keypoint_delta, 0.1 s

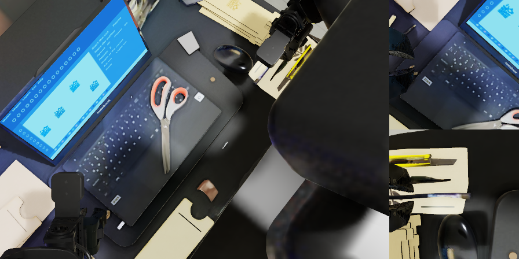R 223 983 411, 0 100 0, -79 0 62, 16. L -226 866 -5, -9 95 29, 100 9 2, 16. Camera 1007, 0 98 20, 100 0 0

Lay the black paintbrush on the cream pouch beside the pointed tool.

R500500500506500496493500506 L500500500504500500495499500
